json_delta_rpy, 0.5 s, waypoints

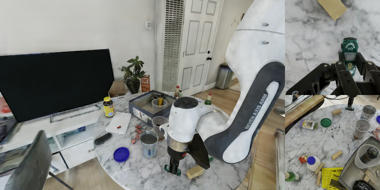R 387 320 47, 3 1 -100, -43 90 0, 26. Camera 246 619 567, 66 -61 -44, -69 -72 -3

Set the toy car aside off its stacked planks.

{"arm": {"position": {"x": 3.1, "y": 4.3, "z": -28.2}, "rotation": {"roll": -0.7, "pitch": 1.3, "yaw": -4.5}, "grip": 0.00}}
